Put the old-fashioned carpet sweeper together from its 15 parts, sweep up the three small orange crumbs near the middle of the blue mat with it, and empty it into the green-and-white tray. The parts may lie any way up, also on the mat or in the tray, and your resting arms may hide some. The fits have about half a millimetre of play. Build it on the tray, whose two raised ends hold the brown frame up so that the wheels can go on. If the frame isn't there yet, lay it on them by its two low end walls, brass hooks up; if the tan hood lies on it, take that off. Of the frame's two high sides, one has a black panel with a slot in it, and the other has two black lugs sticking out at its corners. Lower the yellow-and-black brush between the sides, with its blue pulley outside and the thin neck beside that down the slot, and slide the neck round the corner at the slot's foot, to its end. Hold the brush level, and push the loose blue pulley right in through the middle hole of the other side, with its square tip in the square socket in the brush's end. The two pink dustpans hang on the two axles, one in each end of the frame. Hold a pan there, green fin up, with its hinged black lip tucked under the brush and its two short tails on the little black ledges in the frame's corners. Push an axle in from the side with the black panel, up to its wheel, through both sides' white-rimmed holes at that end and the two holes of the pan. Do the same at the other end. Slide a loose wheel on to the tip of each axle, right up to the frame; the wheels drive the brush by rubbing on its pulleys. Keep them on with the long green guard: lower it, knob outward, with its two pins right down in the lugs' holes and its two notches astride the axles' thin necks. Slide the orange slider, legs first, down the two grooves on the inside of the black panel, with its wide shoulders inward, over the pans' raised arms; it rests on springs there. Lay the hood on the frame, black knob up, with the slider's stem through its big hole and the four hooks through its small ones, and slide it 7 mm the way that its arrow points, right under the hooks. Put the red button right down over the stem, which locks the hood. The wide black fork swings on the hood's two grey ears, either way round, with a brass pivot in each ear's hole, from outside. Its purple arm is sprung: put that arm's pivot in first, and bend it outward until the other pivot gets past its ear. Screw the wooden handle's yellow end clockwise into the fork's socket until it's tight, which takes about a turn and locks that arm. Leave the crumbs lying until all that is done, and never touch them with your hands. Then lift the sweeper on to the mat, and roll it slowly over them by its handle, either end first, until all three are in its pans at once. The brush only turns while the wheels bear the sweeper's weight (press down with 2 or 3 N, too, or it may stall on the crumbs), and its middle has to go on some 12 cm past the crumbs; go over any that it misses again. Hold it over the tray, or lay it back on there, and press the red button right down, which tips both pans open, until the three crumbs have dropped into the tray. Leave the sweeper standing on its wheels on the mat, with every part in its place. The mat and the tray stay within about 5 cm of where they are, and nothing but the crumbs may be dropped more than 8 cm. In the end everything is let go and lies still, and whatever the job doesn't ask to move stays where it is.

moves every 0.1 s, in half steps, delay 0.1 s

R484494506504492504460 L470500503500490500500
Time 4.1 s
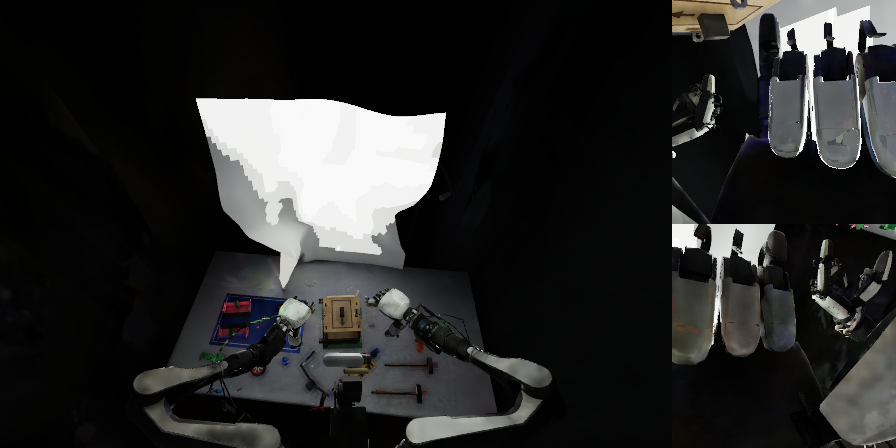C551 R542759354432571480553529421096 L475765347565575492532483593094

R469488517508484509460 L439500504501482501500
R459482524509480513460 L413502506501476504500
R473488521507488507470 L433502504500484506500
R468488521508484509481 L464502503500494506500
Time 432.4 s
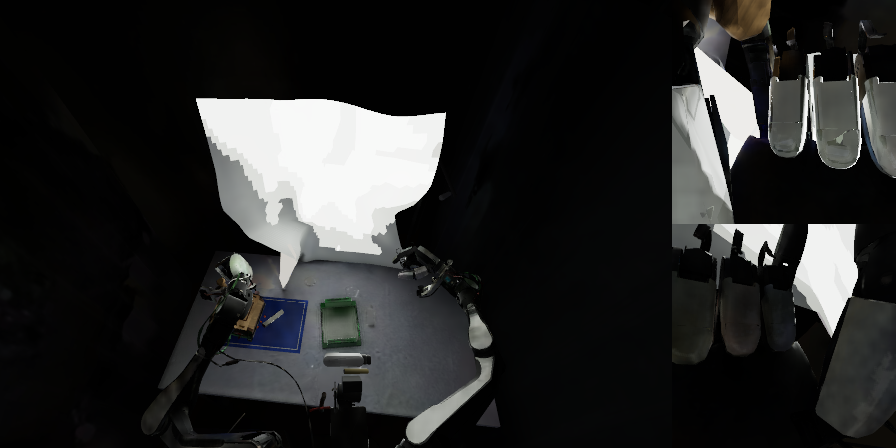C551 R560736391410465476526499404039 L406724366471596501509502600018

L464510508504490507490
L478516509504494507490
L484516509505498509490
L485504508504500510490
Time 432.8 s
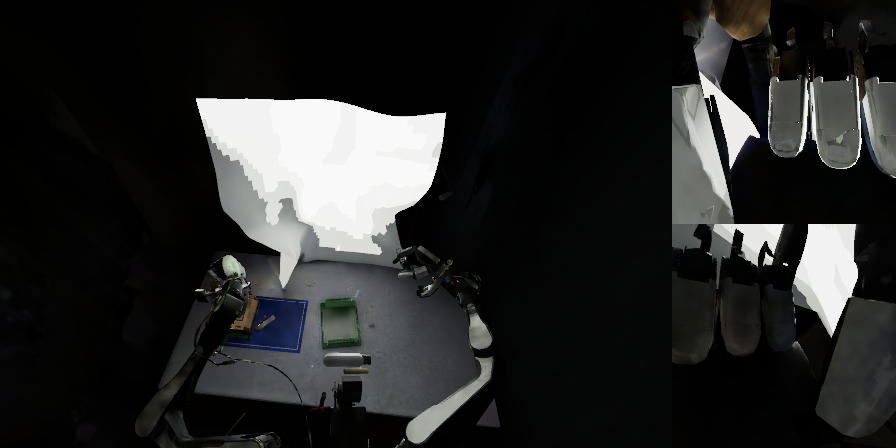C551 R560736391410465476526499404039 L401728366471596499503502600018

L488502508502502509490
L491502508504500507490
L491502508504500507490
L491500508504502510490
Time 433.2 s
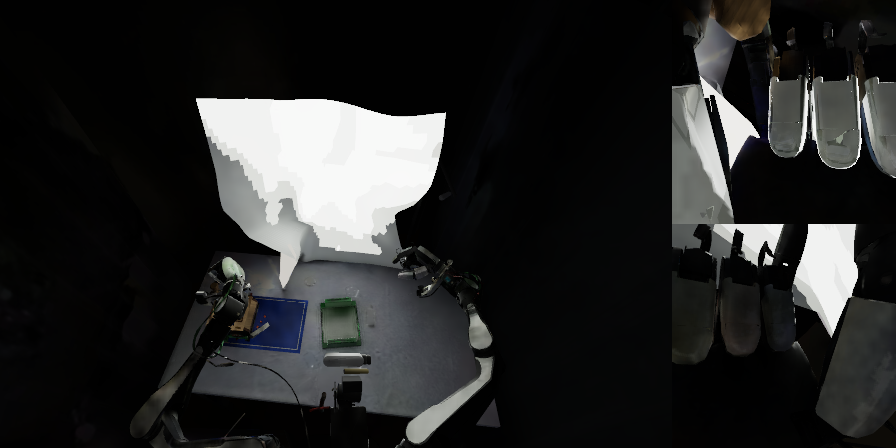C551 R560736391410465476526499404039 L400732366471596499502502600018

L490502507504502507490
L490502507504502507490
L491498505504500507490
L491492505502500509490
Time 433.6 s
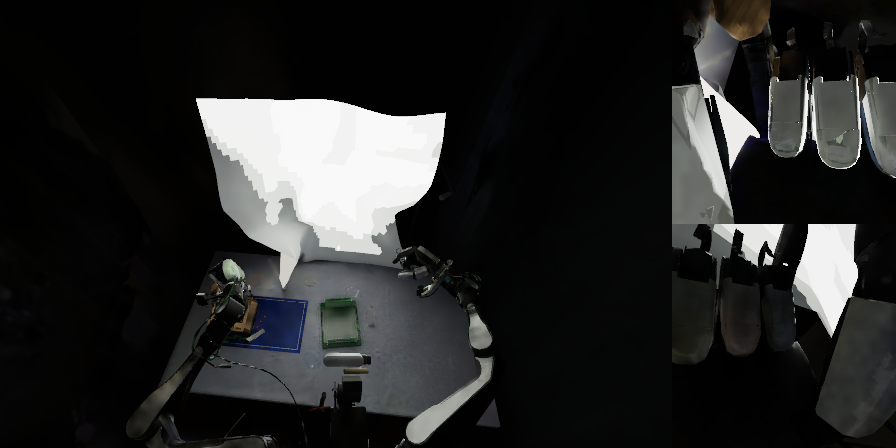C551 R560736391410465476526499404039 L400734366471596499501502600018

L493488507502502509490
L494486508504502507490
L495488507504502507490
L497488508504502507490
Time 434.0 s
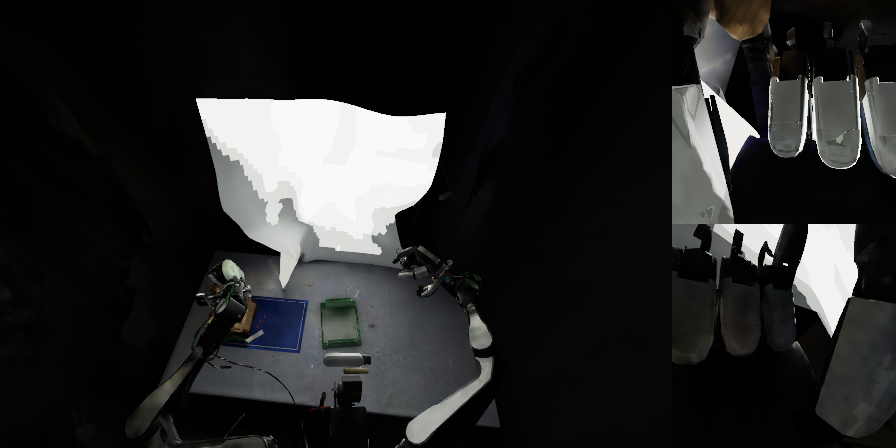C551 R560736391410465476526499404039 L399735366470595498501502600018

L498490507503502506490
L500494503
L500496503
hold
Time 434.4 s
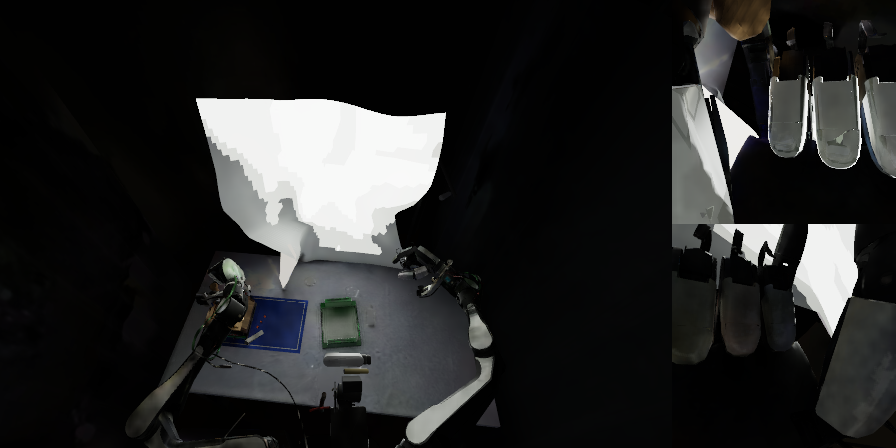C551 R560736391410465476526499404039 L399734367467595500501501600018

hold
hold
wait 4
L511506501
L518512502500502500490
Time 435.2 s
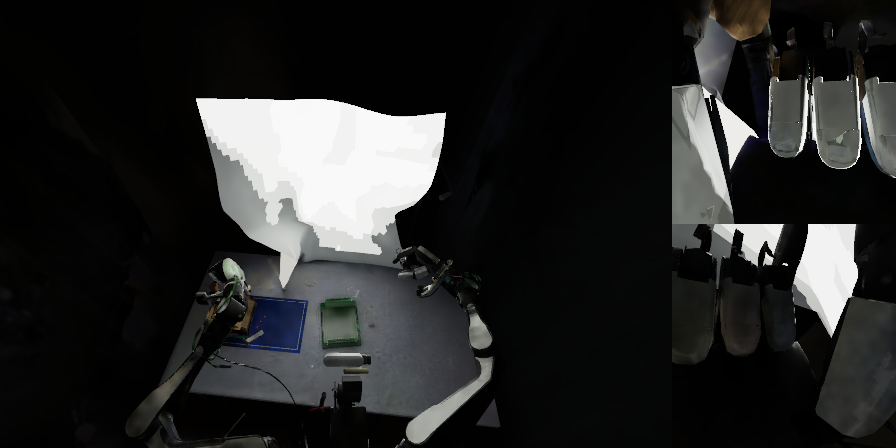C551 R560736391410465476526499404040 L399733367468595500501500600018

L521514502
L514516501
L507516499
L500516497
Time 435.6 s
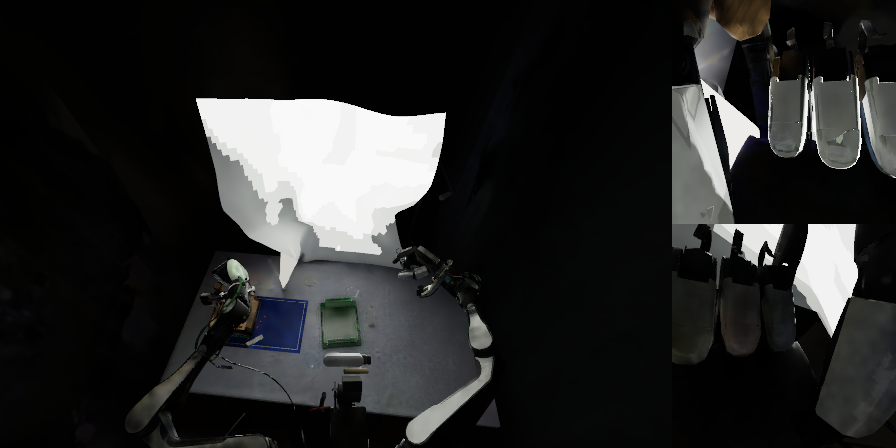C551 R560736391410465476526499404040 L402736368468595501503500600018

L496516496
L492516494
L493516493
L493510493
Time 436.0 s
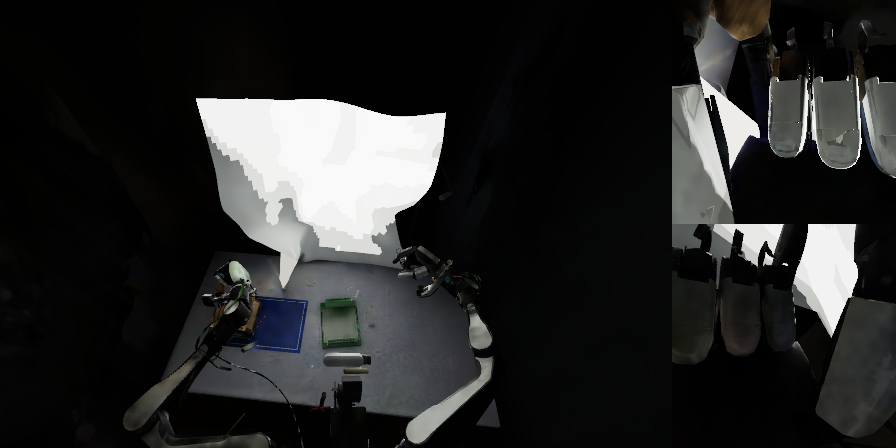C551 R560736391410465476526499404040 L402738368467594502504500600018

L495508494
L496506493
L496506493
L496506493
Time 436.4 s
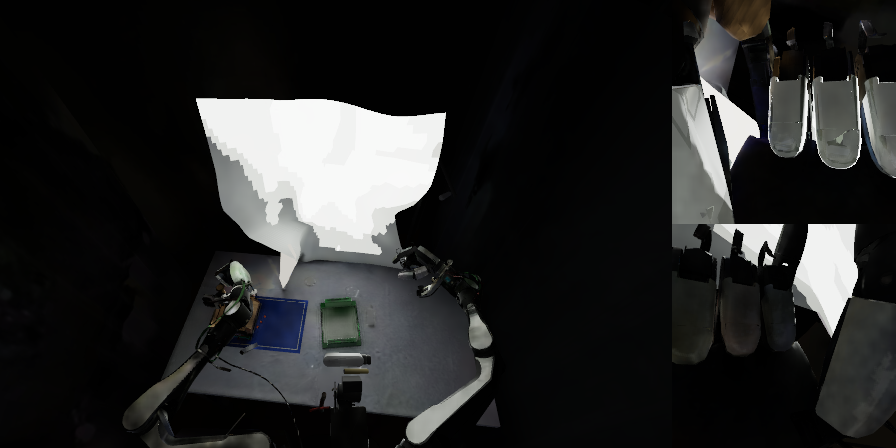C551 R560736391410465476526499404040 L402738368466594502504500600018

L496506493
L496506493
L497506494
L499506496
L497504497
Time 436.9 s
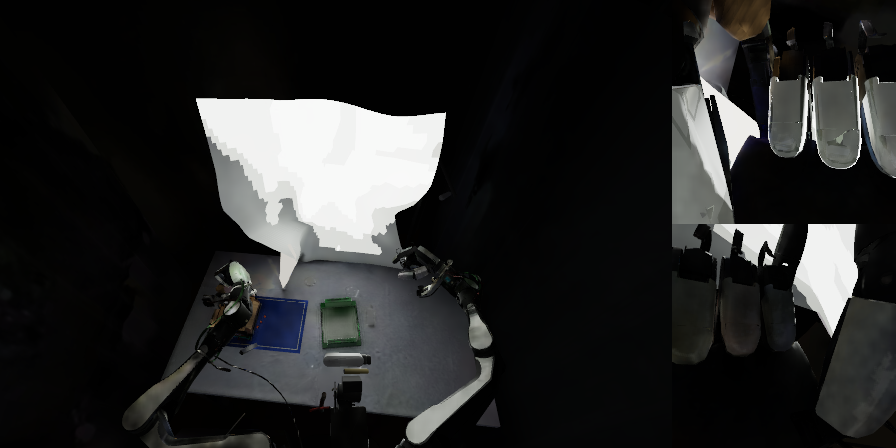C551 R560736391410465476526499404040 L402739368467594502504499600018

hold
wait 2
L476502500499500484490
L450502505499500469490
L429508502498494456490
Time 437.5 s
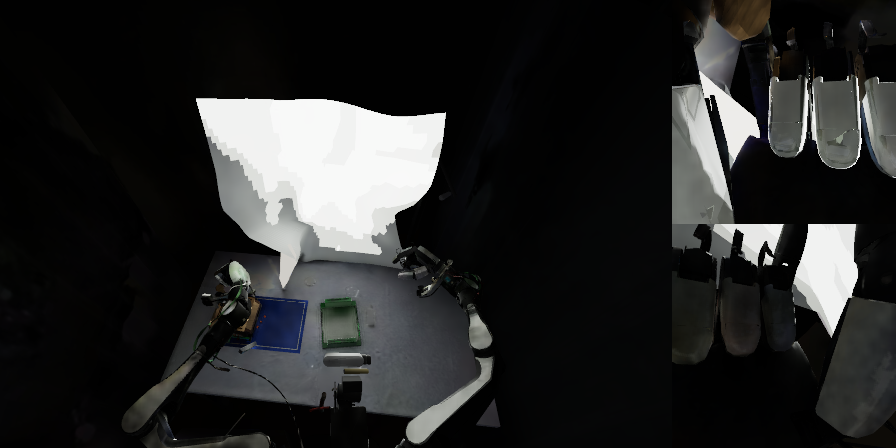C551 R560736391410465476526499404040 L401739368470595501507501600018

L425512501498490456490
L438516503498492456490
L449518503498494459490
L480514499499494472490
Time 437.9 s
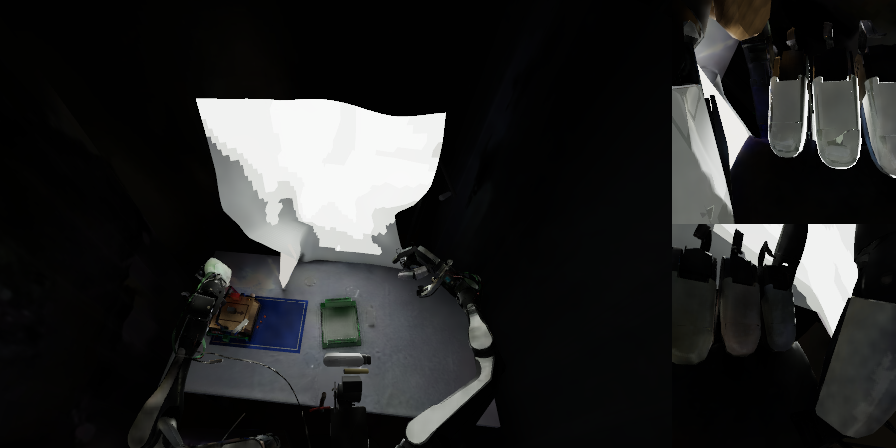C551 R560736391410465476526499404040 L388741369497600498507502600018

L509508495501494486490
L530502497
L536500497
L537500499
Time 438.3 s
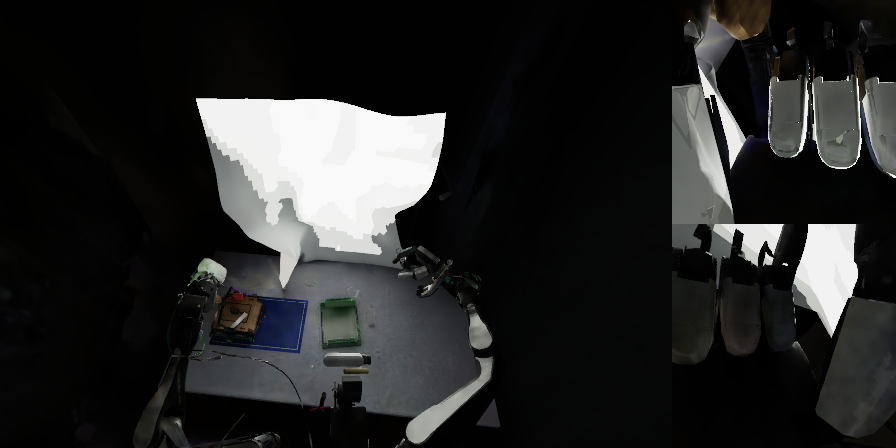C551 R560736391410465476526499404040 L390741369503600498503502600018

L537500502
L537498502
L537500499
L538500498
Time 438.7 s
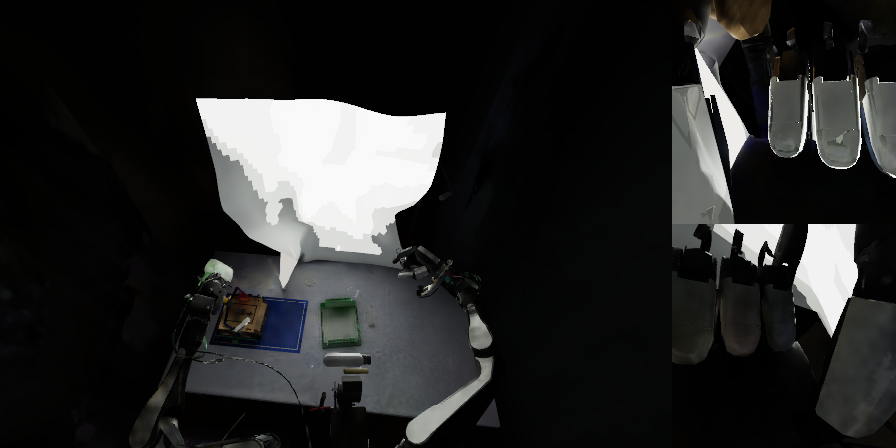C551 R560736391410465476526499404040 L395741368503600498503502600018

L538500498
L538500498
L536502497
L536502497
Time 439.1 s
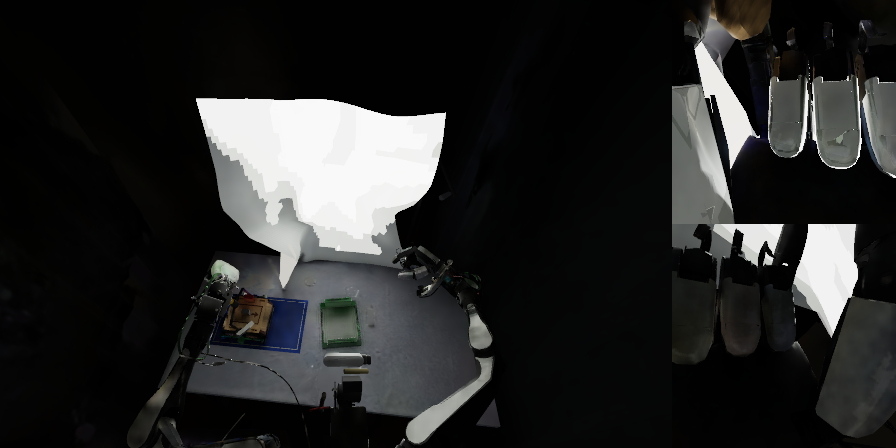C551 R560736391410465476526499404040 L400741367503600499503501600018

L538502498
L538502498
L540502496
L538502498
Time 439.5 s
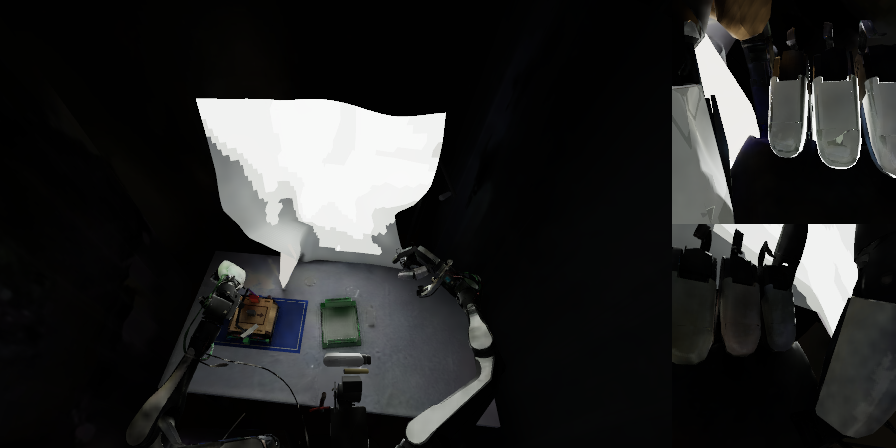C551 R560736391410465476526499404040 L406741367503600499503501600018

L538502498
L538502498
L541502498
L544502498
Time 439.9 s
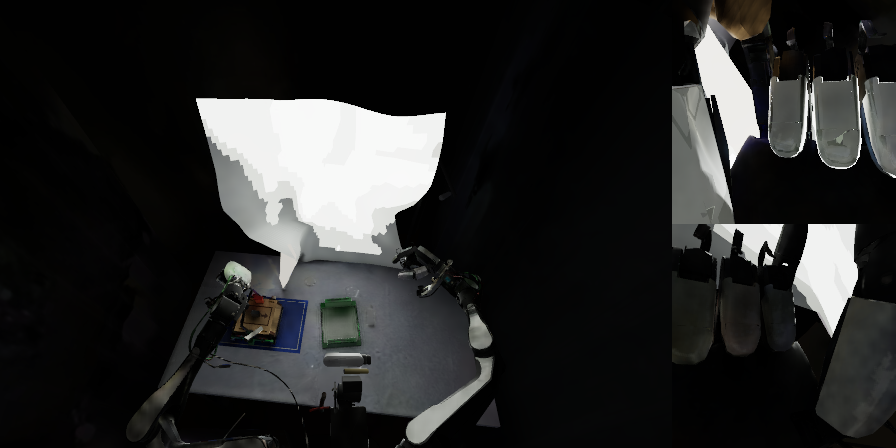C551 R560736391410465476526499404040 L411741366502600499502501600018

L544502498
L541502498
L540502499
L541502498
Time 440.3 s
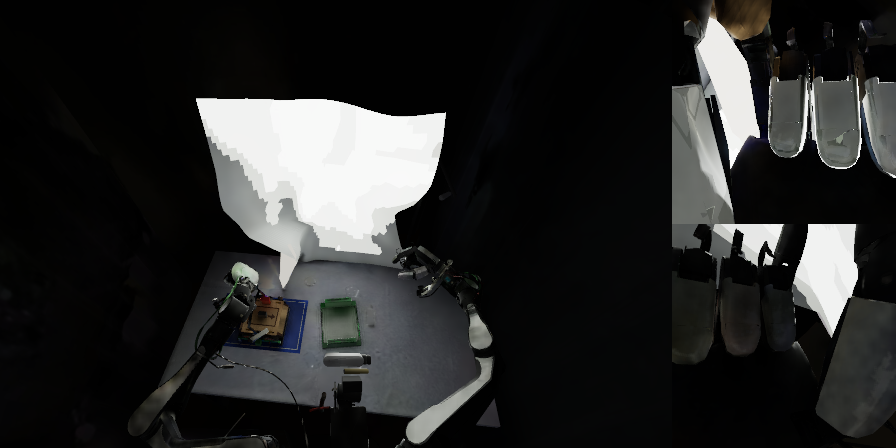C551 R560736391410465476526499404040 L417741365502600499502501600018

L544502498
L544502498
L544502498
L541502498
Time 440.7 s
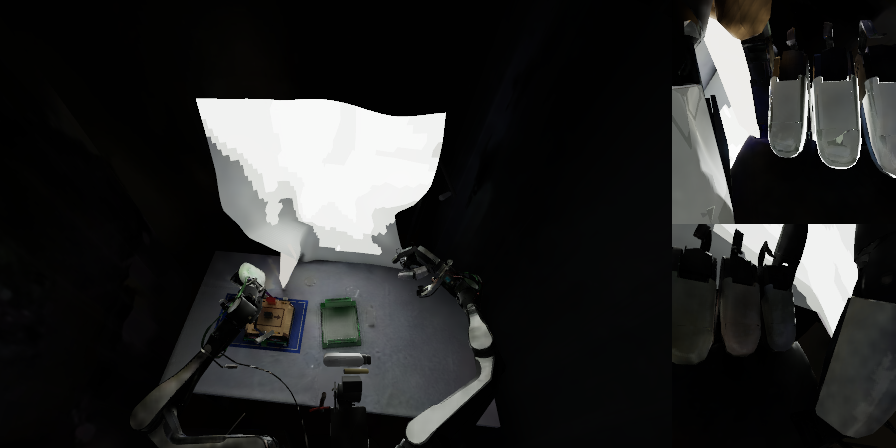C551 R560736391410465476526499404040 L424742365503600498502501600018

L541502498
L541502498
L541502498
L541502498
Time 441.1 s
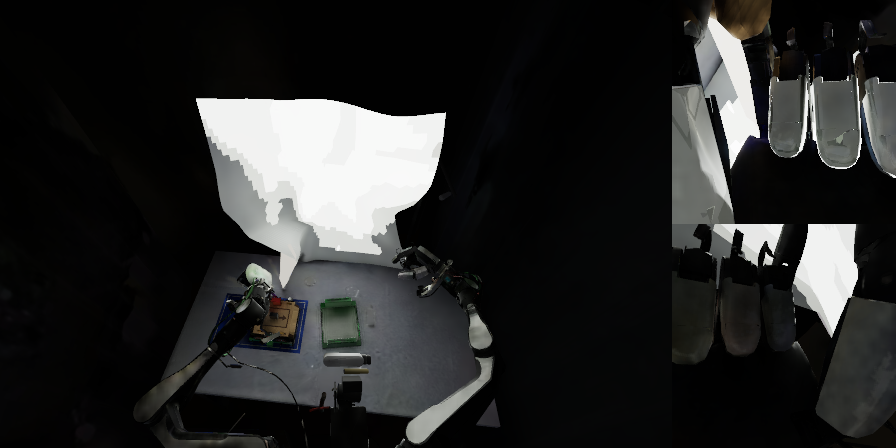C551 R560736391410465476526499404040 L429741364503600499502501600018

L541502498
L543502496
L543502496
L531502499
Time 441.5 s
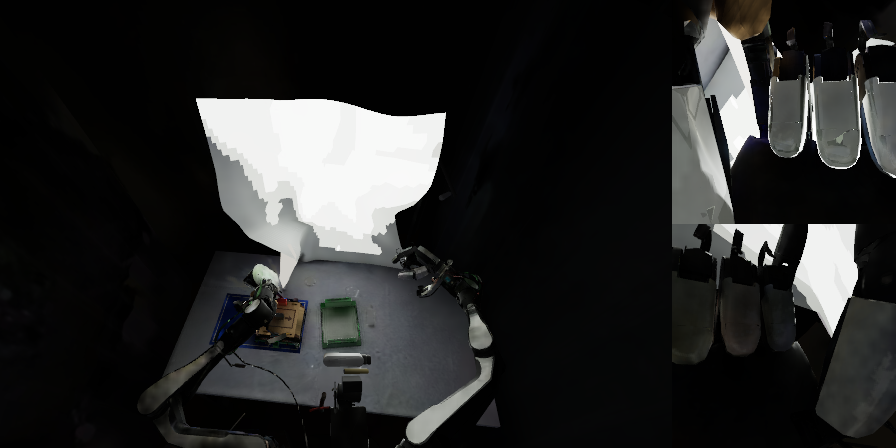C551 R560736391410465476526499404040 L434741364503600499502501600018

L528502499
L526502498
L527502497
L523502498
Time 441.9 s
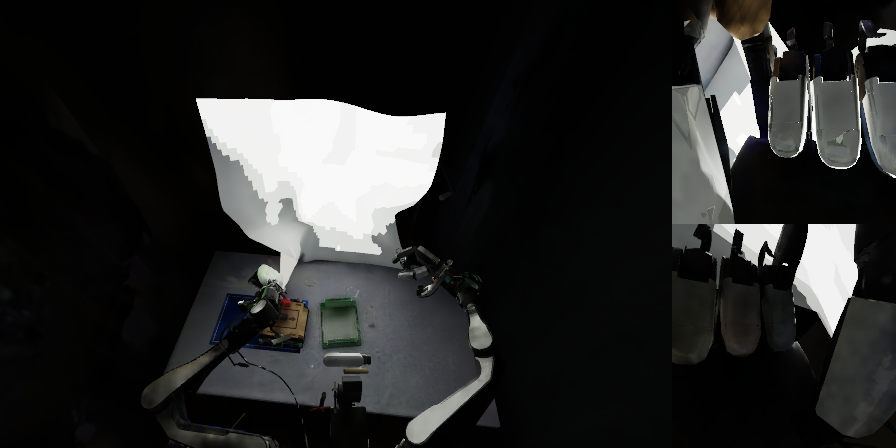C551 R560736391410465476526499404040 L437741363503600498503501600018

L523502498
L523502498
L526502498
L526502498
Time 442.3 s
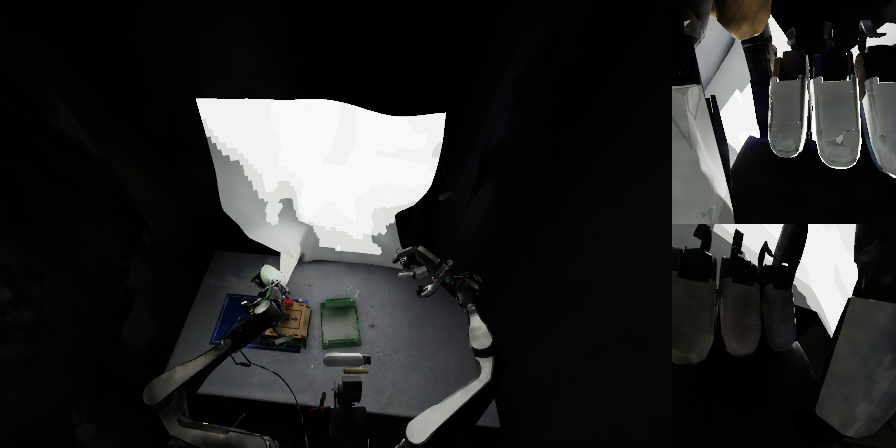C551 R560736391410465476526499404040 L440741363503600498503502600018

L521502500
L516502499
L510502499
L508502500
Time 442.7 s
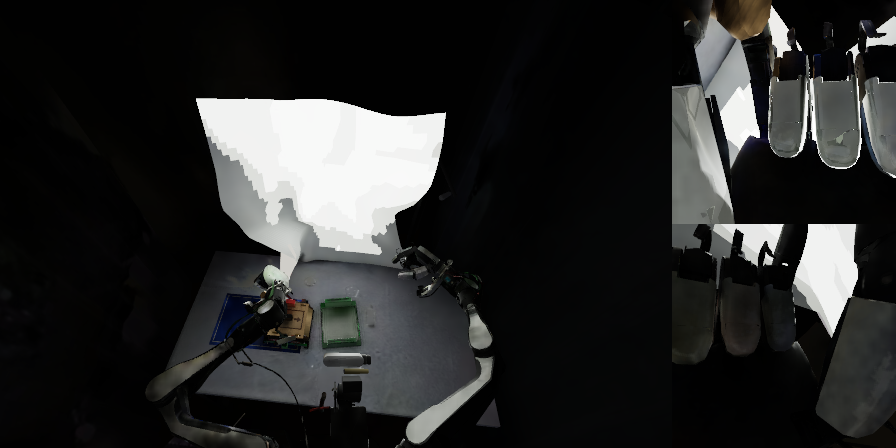C551 R560736391410465476526499404040 L442741363503600498503502600018

L508502500
L508502500
L507502499
L504502499
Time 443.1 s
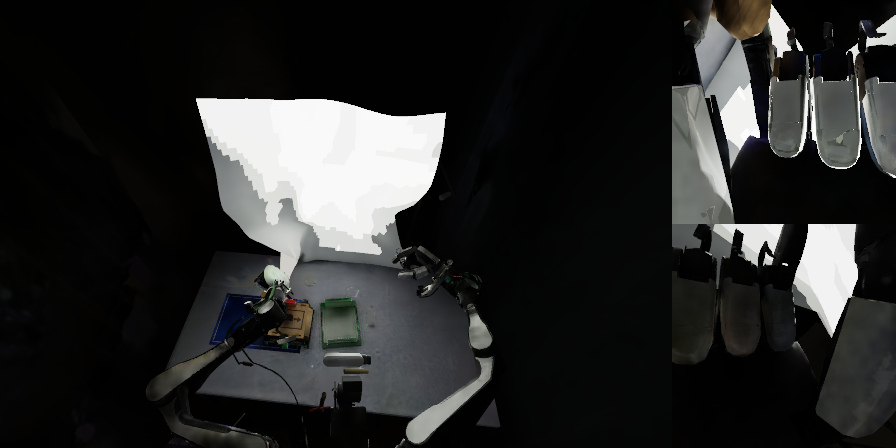C551 R560736391410465476526499404040 L442741363503600498503502600018

L504502499
hold
hold
hold
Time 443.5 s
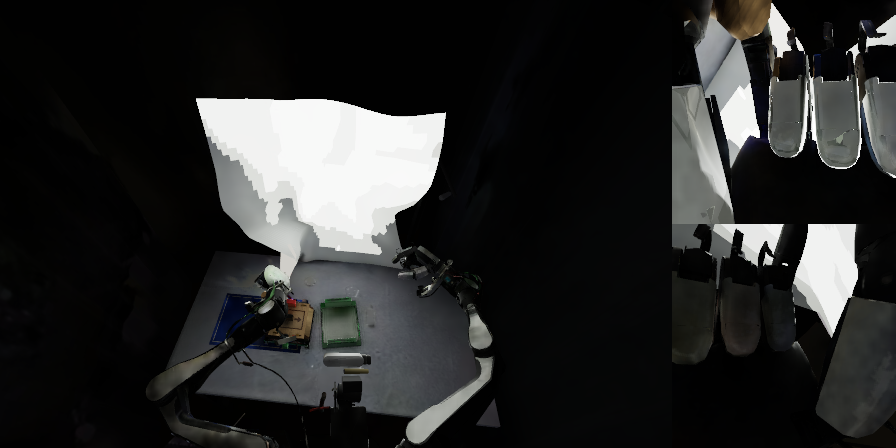C551 R560736391410465476526499404040 L443741363503600498504502600018

hold
hold
L521496497501500516490
L544490495503500530490
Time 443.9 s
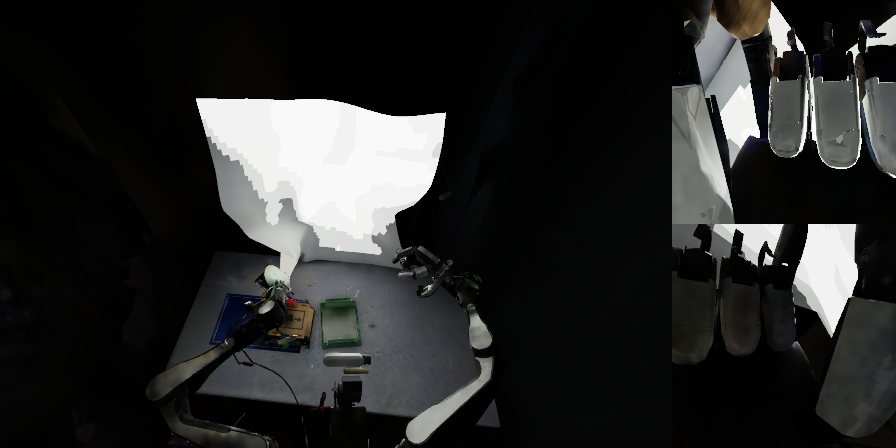C551 R560736391410465476526499404040 L443741363502600498503501600018

L563488495502502538490
L567490496502502538490
L561486496503502536490
L557480494503502533490
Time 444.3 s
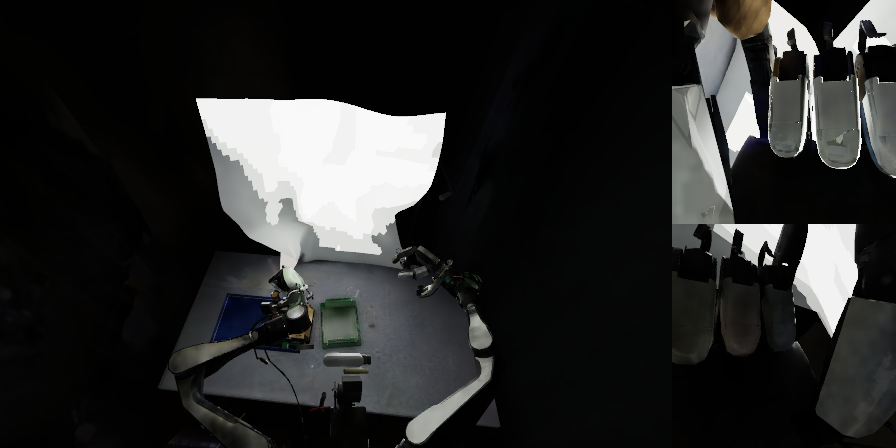C551 R560736391410465476526499404040 L452739362479598501503500600018

L543464496501504518490
L527446500501506507490
L525436504506516500490
L526428511511524501490
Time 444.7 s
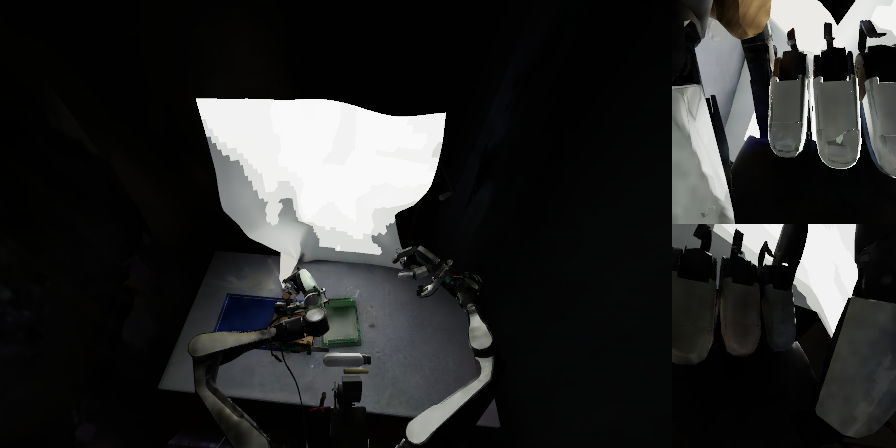C551 R560736391410465476526499404040 L461735359469595497510507599018

L535430514513530499490
L536434513511532498490
L536438513511532498490
L536442513511532498490
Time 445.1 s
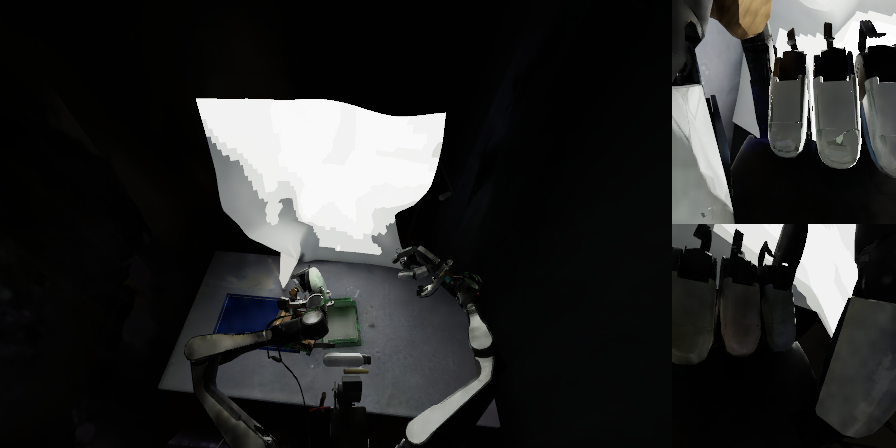C551 R560736391410465476526499404040 L469728359470595504532506595018

L536450513511532498490
L536456513511532498490
L535464514511530498490
L535468514513530496490
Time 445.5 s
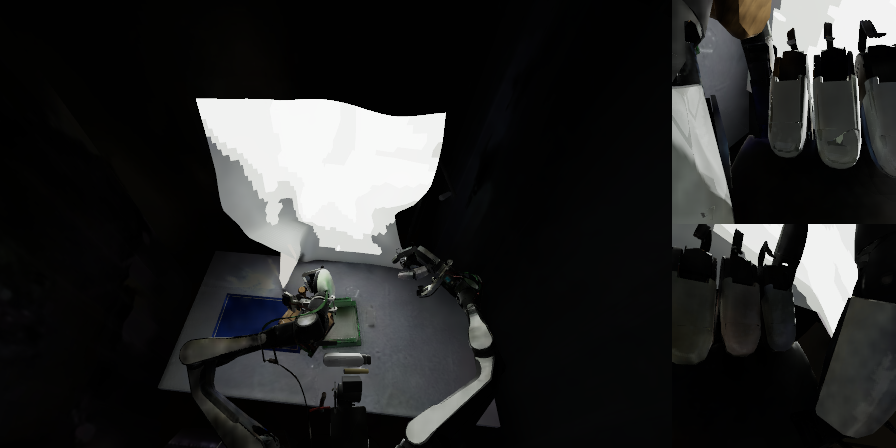C551 R560736391410465476526499404040 L477724360473596510552506585018

L536470516513532496490
L536472516510532496490
L535472517510530496490
L533470519513530496490
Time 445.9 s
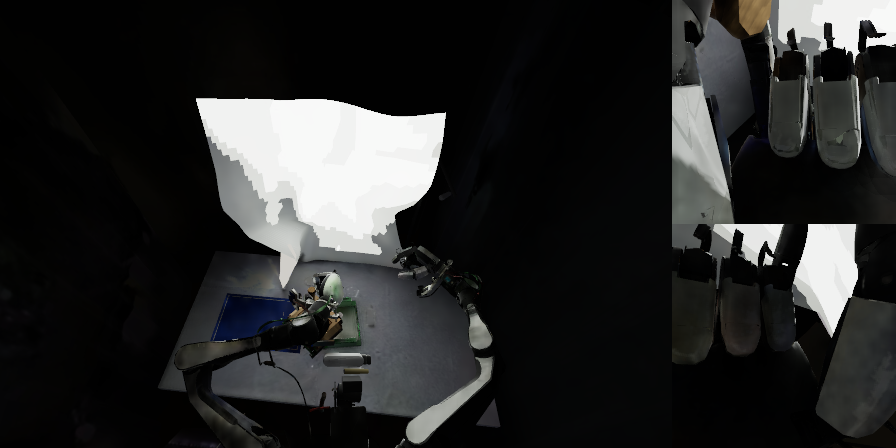C551 R560736391410465476526499404040 L485725360477596515570506571018

L534468520513530496490
L536470519512530495490
L537472517512532495490
L536472519512532495490
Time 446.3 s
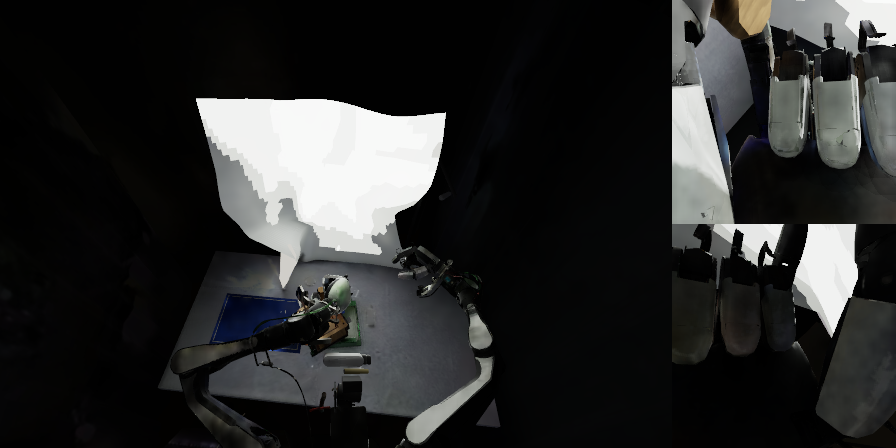C551 R560736391410465476526499404040 L493724360482596520585505553018

L536472519510530493490
L536474519509528495490
L536472519510528493490
L532472520510524493490
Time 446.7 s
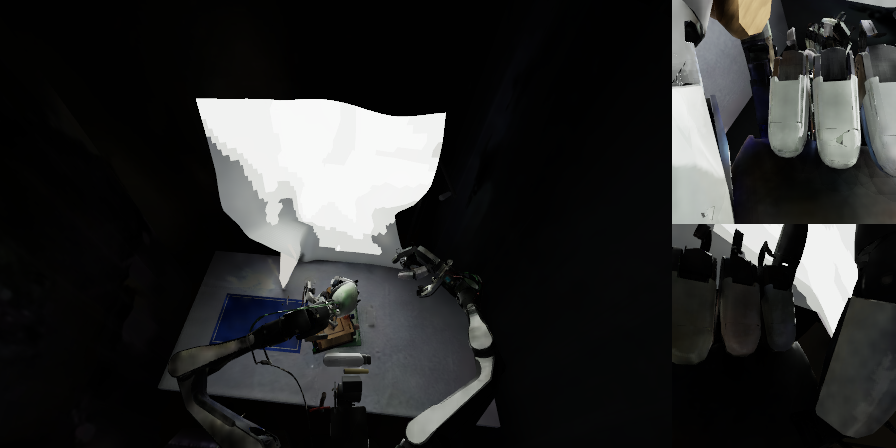C551 R560736391410465476526499404040 L499724360486596523593505536018

L527472518510518493490
L515474519509508495490
L513478518510506496490
L515480519512510495490
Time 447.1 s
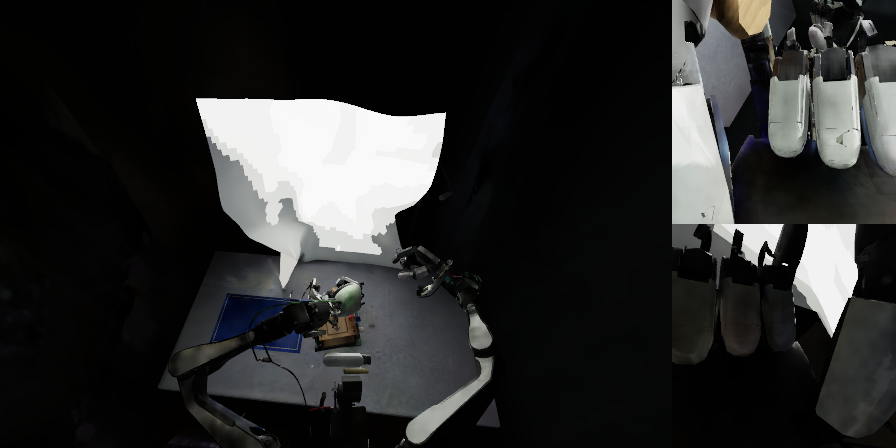C551 R560736391410465476526499404040 L503725360490597524597504524018

L516482518512510495490
L513482518510508493490
L512482519512508495490
L510482517510506493490
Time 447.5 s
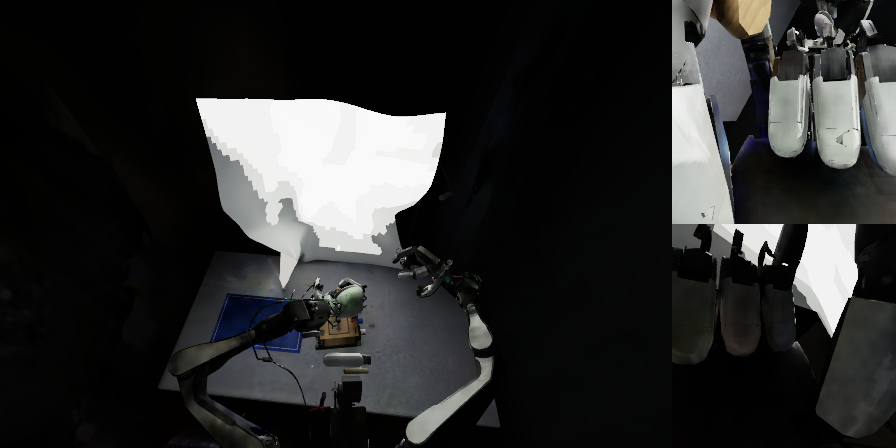C551 R560736391410465476526499404040 L506726360492597525598504517018

L508478517509502495490
L503474519510500493490
L502472517512500495490
L502470517512498495490
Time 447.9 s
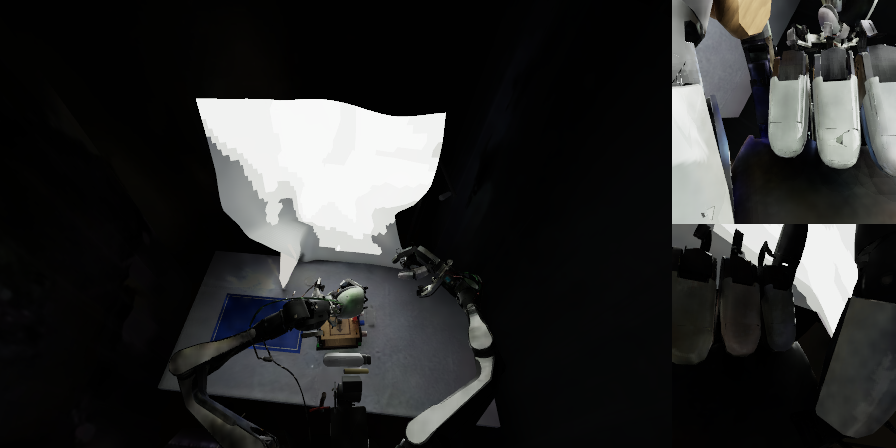C551 R560736391410465476526499404040 L507727360493597524599503515018

L502470517512498495490
L502470517512498495490
L502474514509500495490
L501482510506500497490
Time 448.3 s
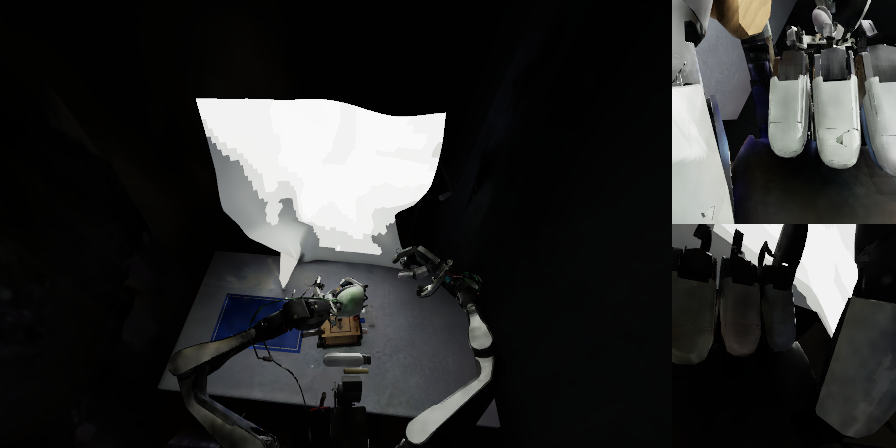C551 R560736391410465476526499404040 L507725362495596528599501515018

L500492506
hold
hold
hold
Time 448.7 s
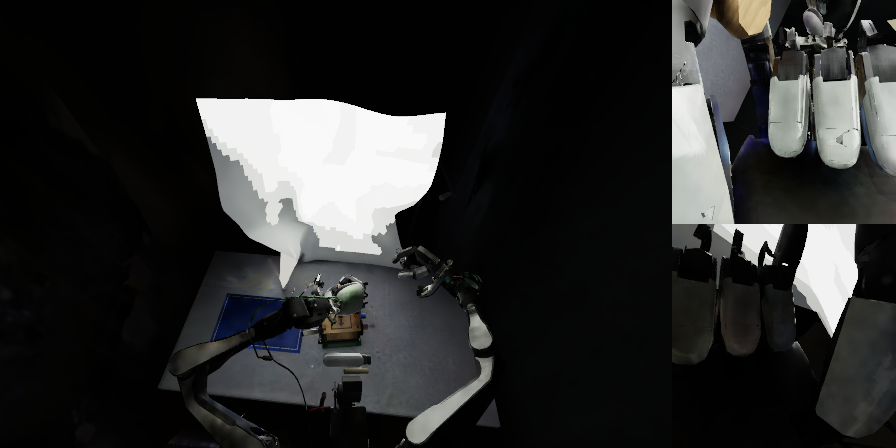C551 R560736391410465476526499404040 L507724362495596529599501516018

hold
hold
hold
hold
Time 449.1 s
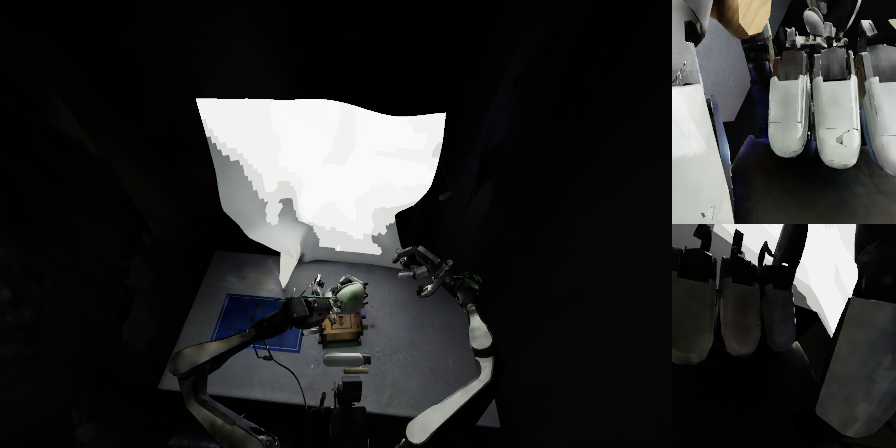C551 R560736391410465476526499404040 L507724362495596529599501515018

hold
hold
hold
hold
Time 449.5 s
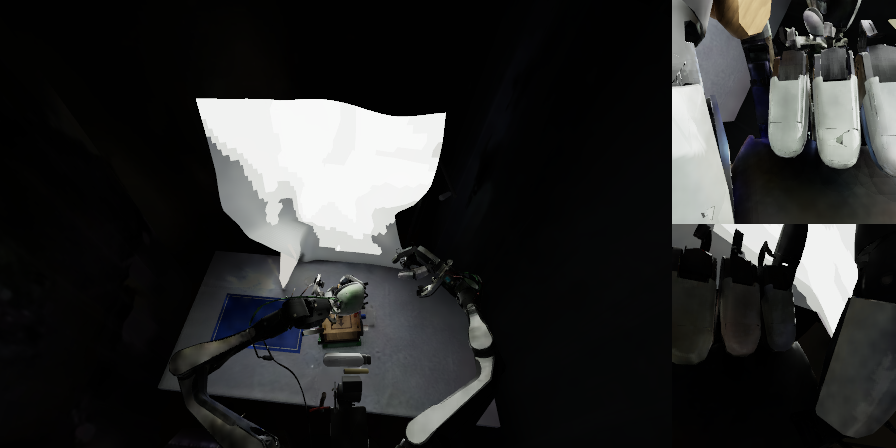C551 R560736391410465476526499404040 L507724362495596529599501515018

hold
hold
hold
hold
hold
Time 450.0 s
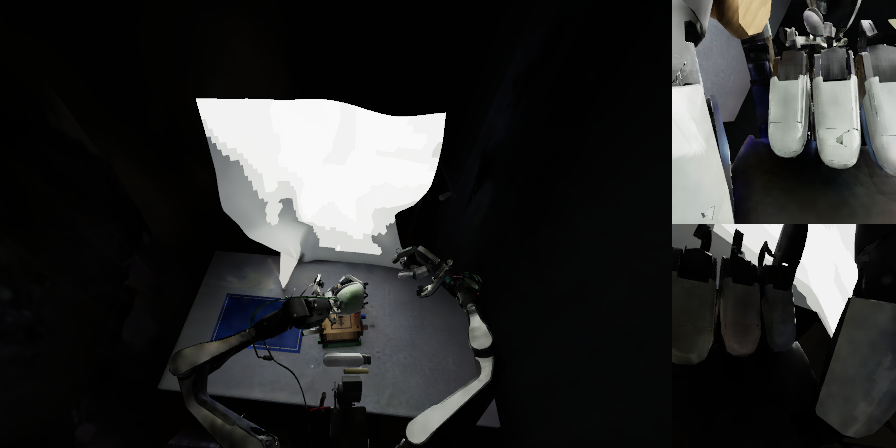C551 R560736391410465476526499404040 L507724362495596529599501515018

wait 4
L501502504
L498504510
L498506513501498499490
L497512511
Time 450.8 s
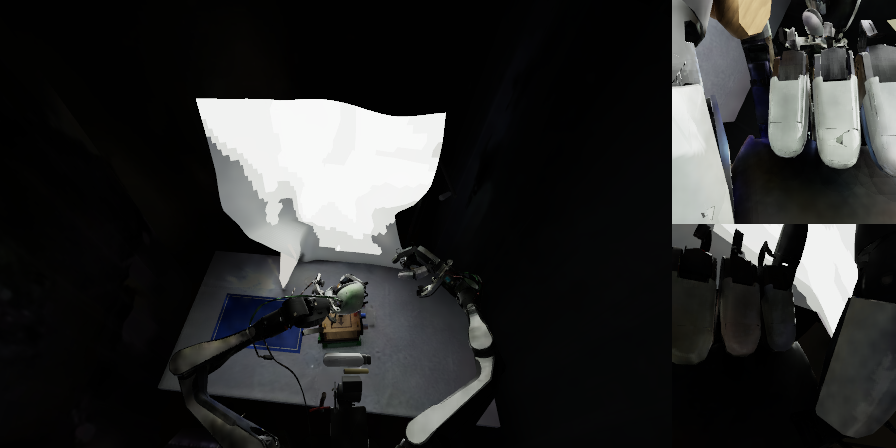C551 R560736391410465476526499404040 L507724364495595529599501515018

L495516510
L495514507
L496510504
L496504501
